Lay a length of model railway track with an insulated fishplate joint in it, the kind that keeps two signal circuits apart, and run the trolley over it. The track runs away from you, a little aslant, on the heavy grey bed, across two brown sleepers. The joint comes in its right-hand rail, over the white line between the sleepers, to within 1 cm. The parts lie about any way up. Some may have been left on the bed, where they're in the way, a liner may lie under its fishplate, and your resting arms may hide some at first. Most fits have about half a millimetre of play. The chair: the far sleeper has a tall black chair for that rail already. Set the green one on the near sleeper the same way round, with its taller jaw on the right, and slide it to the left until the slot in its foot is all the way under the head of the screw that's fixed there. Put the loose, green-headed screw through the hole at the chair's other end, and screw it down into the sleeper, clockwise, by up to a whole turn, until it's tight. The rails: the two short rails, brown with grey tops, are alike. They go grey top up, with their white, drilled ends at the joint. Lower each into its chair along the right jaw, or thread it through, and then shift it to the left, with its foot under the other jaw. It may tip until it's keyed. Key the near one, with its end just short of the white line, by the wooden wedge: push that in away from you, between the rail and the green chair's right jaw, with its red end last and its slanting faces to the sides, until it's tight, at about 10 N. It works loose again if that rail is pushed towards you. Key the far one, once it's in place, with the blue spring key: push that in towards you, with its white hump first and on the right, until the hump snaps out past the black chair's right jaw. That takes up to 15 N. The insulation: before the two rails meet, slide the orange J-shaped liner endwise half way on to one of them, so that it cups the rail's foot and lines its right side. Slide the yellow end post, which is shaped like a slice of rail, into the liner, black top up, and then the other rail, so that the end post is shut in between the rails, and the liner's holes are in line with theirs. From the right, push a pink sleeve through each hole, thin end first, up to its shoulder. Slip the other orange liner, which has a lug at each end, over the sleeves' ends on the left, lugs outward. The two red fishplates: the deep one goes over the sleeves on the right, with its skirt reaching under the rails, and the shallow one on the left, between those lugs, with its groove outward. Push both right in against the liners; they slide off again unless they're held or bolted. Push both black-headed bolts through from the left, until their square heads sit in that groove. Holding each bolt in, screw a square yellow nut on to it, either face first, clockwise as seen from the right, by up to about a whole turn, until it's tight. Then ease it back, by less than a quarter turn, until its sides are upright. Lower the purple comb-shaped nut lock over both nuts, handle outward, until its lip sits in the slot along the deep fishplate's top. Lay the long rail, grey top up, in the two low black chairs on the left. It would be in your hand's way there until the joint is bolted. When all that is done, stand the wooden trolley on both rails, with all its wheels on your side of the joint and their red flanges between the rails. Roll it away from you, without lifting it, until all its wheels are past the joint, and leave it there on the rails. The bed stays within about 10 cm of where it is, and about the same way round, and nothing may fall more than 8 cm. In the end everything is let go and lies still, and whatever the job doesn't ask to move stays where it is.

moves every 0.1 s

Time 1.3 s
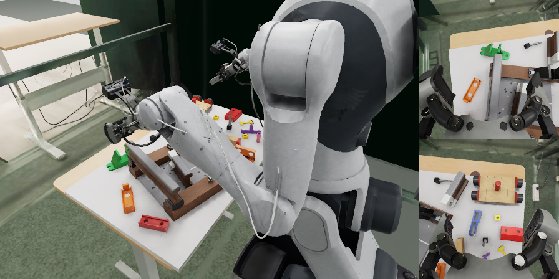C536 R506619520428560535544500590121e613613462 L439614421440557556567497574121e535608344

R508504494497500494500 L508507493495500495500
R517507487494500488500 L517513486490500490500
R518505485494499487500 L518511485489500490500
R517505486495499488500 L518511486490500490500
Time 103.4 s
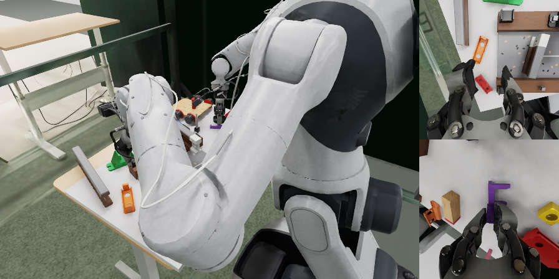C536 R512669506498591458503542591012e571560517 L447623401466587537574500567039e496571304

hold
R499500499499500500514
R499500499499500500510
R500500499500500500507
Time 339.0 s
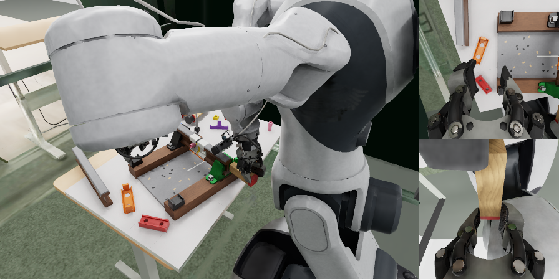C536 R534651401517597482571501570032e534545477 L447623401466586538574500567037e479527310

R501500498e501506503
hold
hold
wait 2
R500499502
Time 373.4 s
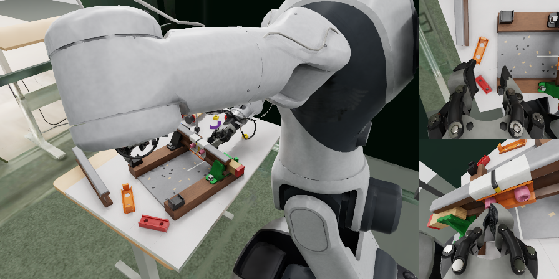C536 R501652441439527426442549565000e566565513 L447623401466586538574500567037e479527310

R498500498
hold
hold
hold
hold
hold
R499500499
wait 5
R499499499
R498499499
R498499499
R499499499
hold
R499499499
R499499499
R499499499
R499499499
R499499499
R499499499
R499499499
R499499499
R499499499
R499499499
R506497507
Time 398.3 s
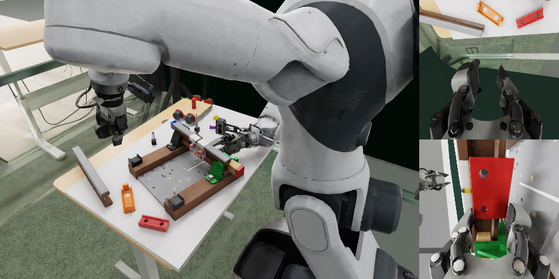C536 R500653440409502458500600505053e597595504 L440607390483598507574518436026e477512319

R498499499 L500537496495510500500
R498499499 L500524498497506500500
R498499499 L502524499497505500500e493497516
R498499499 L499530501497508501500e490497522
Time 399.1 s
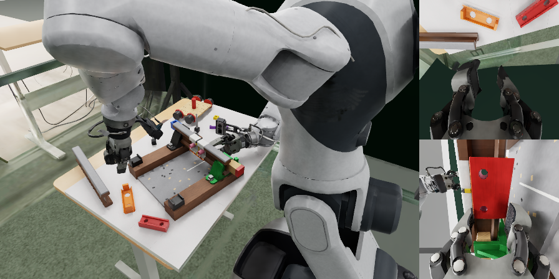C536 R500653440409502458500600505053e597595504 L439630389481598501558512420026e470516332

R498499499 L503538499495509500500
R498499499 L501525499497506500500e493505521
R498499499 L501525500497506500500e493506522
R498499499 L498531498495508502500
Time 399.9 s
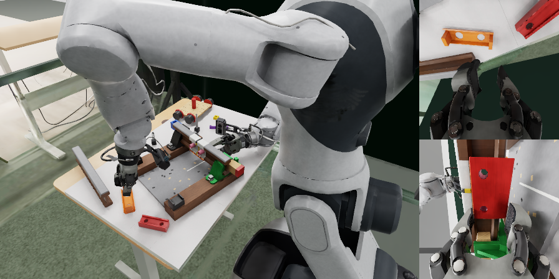C536 R500653440409502458500600505053e597595504 L439652389478597496541505409026e464526348

R498499499 L501519498498504500500
R498499499 L500515499498503501500
R498499499 L501512499498503500500
R498499499 L500510499
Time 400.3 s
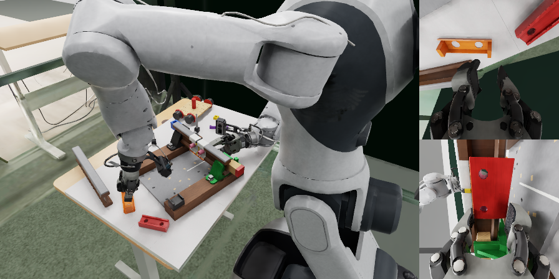C536 R500653440409502458500600505053e597595504 L439658389478597495537503407026e463530352

R498499499 L500509499499502500500
R498499499 L500508499498502501500
R498499499 L500508499499502500500
R498499499 L500508500499502500500
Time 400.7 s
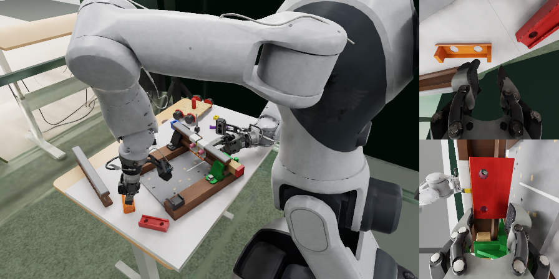C536 R500653440409502458500600505053e597595504 L439661389477597494534502406026e463532354

R498499499 L500506499
R498499499 L500503499
R498499499
R498499499
R498499499
R498499499
R498499499
R498499499
R498499499
R498499499
R498499499
R498499499
R498499499
R498499499
R498499499 L499508501
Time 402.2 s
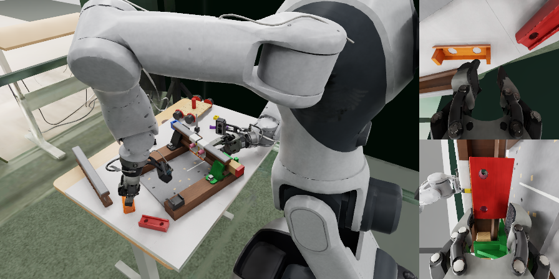C536 R500653440409502458500600505053e597595504 L439663389477597493534502406026e463533355

R498499499 L498514501
R498499499 L499513501
R498499499 L498510502
R498499499 L498508502
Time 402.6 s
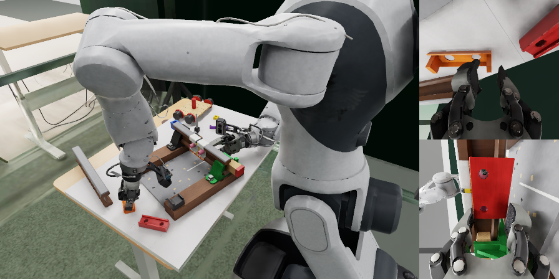C536 R500653440409502458500600505053e597595504 L438668389477597493533501406026e463537357

R498499499 L498507501
R498499499 L499504501
R498499499 L499504501
R498499499 L499506501
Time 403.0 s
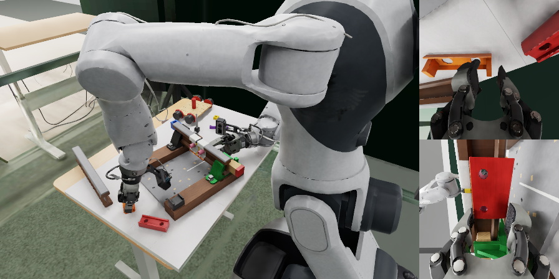C536 R500653440409502458500600505053e597595504 L438670388477597493533501406026e463539358

R498499499 L499507501
R498499499 L499505501
R498499499 L500502502
R498499499 L500500502
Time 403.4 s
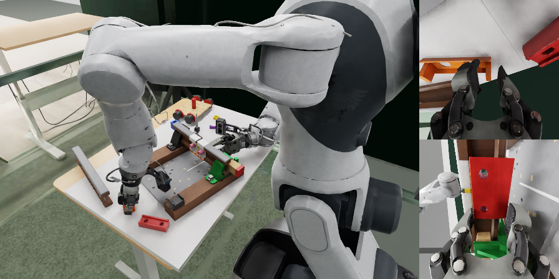C536 R500653440409502458500600505053e597595504 L437672388477597493533501406026e463540359

R498499499 L500499502500500500474
R498499499 L500499502500500500474
R498499499 L500499502500499500487
R498499499 L500499501500499500493
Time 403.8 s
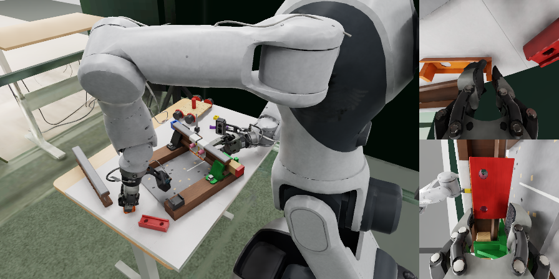C536 R500653440410502458500600505053e597595504 L437672388477597493534501406008e463540359

R498499499 L499500501500500500493
R498499499 L500500501500500500493
R498499499
R498499499
R498499499
R498499499
R498499499
R498499499
R498499499
R498499499
R498499499
R498499499
R498499499
R498499499
R498499499
R498499499
R498499499
R498499499 L502488501501500499493
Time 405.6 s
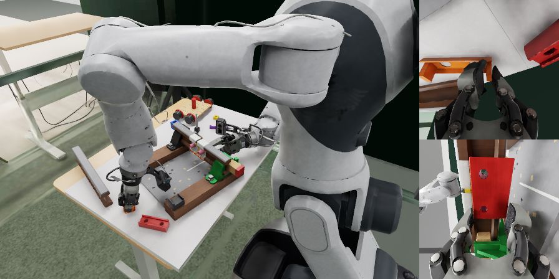C536 R500653440410502458500600505053e597595504 L438671389477597493534501406008e463540358

R498499499 L504476503502500498493
R498499499 L509479509506498492493
R498499499 L517488513508496486493
R498499499 L519492514509496485493
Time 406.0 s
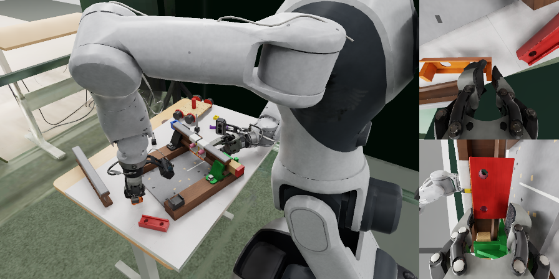C536 R500653440410502458500600505053e597595504 L445665393493600501537503407008e463534354

R498499499 L518492516510496485493
R498499499 L518493515510496485493
R498499499 L518494516510496485493
R498499499 L519495515509496485493
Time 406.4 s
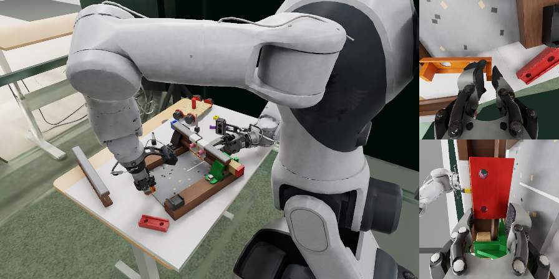C536 R500653440410502458500600505053e597595504 L454662400516597515543507410008e463535350

R498499499 L519495515509496485493
R498499499 L520495515510496485493
R498499499 L520495514510496485493
R498499499 L520496514509496484493
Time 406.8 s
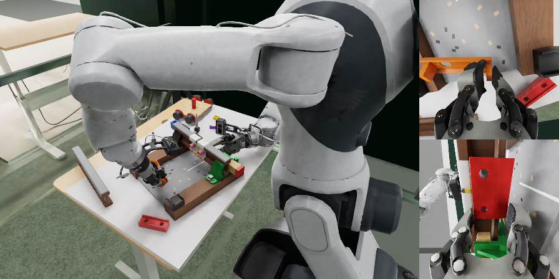C536 R500653440410502458500600505053e597595504 L464659406537588530550508414008e463539349

R498499499 L520496515509496484493
R498499499 L520496515509496485493
R498499499 L521496515509496484493
R498499499 L521496515509496484493
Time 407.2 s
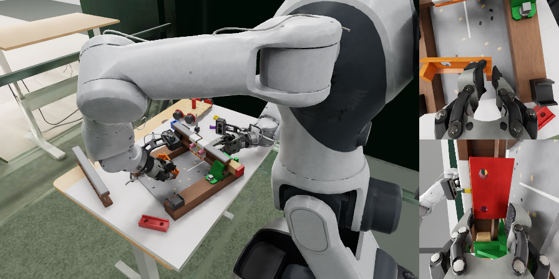C536 R500653440410502458500600505053e597595504 L474656413555571544557506418008e463546350

R498499499 L521496515509496485493
R498499499 L521496515510496485493
R498499499 L521496515510496484493
R498499499 L520498513508497485493
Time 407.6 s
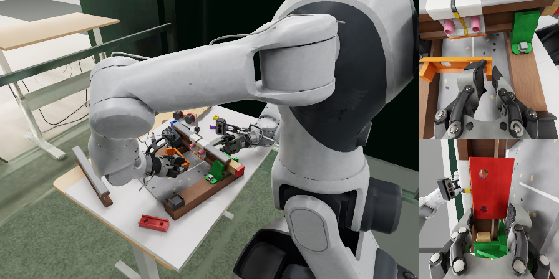C536 R500653440410502458500600505053e597595504 L483654420567550556562504422008e465554352

R498499499 L516499511507498488493
R498499499 L513499509506498491493
R498499499 L507500504503498495493
R498499499 L506499504502499496493
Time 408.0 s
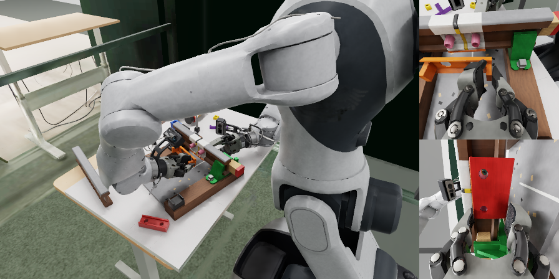C536 R500653440410502458500600505053e597595504 L488653423570538560565501424008e467561354

R498499499 L505498505503499495493
R498499499 L506499505503499495493
R498499499 L506500504502499496493
R498499499 L506499504503499496493
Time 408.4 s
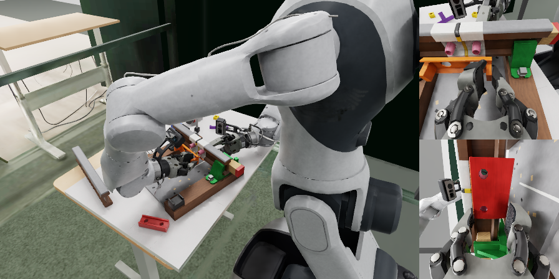C536 R500653440410502458500600505053e597595504 L490652425572530563566500425008e468564355

R498499499 L505499504503499496493
R498499499 L505500503502499496493
R498499499 L502499502
R498499499
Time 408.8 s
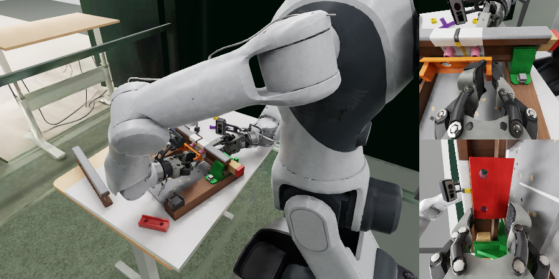C536 R500653440410502458500600505053e597595504 L492652426573525564566498425008e469566356

R498499499
R498499499
R498499499
R498499499
R498499499
R498499499
R498499499
R498499499
R498499499
R498499499
R498499499
R498499499 L503501502
R498499499 L505502504
R498499499 L506501504
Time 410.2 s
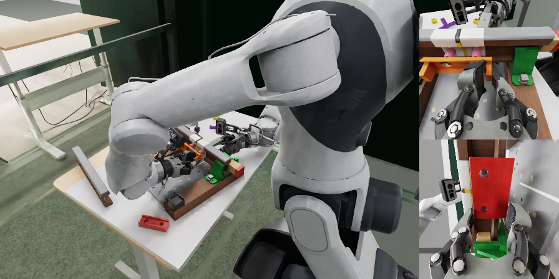C536 R500653440410502458500600505053e597595504 L493652427572525564566499425008e469566356

R498499499 L505501503
R498499499 L504500502
R498499499 L503500501
R498499499
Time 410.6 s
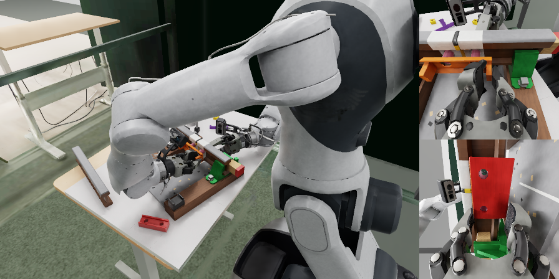C536 R500653440410502458500600505053e597595504 L494652427573525564566498425008e469566357

R498499499
R498499499
R498499499
R498499499
R498499499
R498499499
R498499499
R498499499
R498499499
R498499499
R498499499
R498499499
R498499499 L500501500
R498499499 L501501501
R498499499 L502501502
R498499499 L503500503
R498499499 L504500503
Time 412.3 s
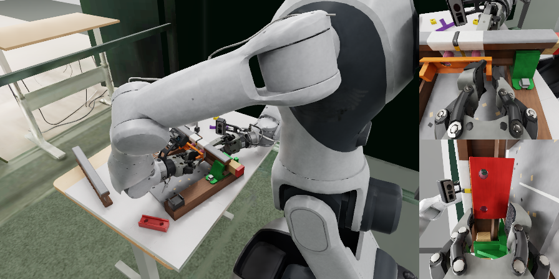C536 R500653440410502458500600505053e597595504 L494652428572526564567499425008e469567357

R498499499 L504500503
R498499499 L504500503
R498499499 L503500501
R498499499
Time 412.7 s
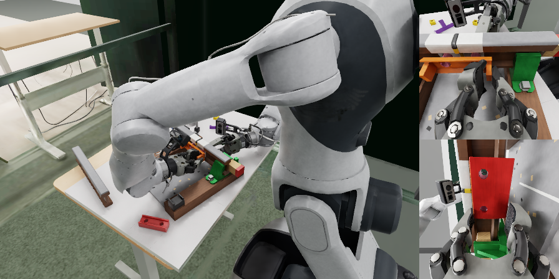C536 R500653440410502458500600505053e597595504 L495652429572525564567499425008e469567357

R498499499
R498499499
R498499499
R498499499
R498499499
R498499499
R498499499
R498499499
R498499499
R498499499
R498499499
R498499499 L502500502
R498499499 L504500504
R498499499 L504499504501499500493
R498499499 L505499504
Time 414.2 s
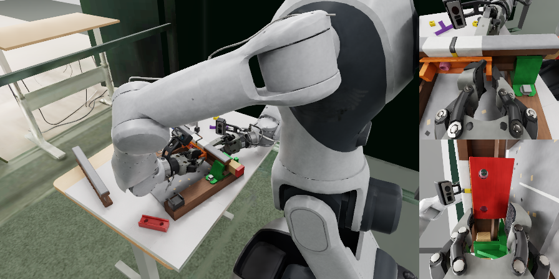C536 R500653440410502458500600505053e597595504 L497652430572525564567499425008e469567357

R498499499 L505499504
R498499499 L504499504
R498499499 L502499502
R498499499 L501499502
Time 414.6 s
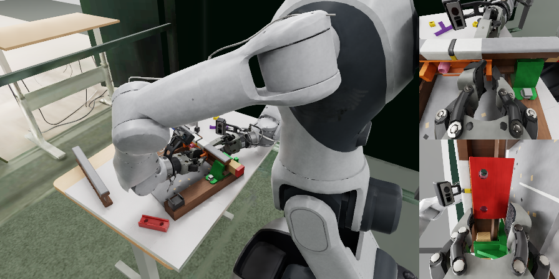C536 R500653440410502458500600505053e597595504 L498652431572525565567499426008e469567357

R498499499
R498499499
R498499499
R498499499
R498499499
R498499499
R498499499
R498499499
R498499499
R498499499
R498499499
R498499499 L500500500500500500514
R498499499 L500500500500500500507
R498499499
R498499499 L499502498
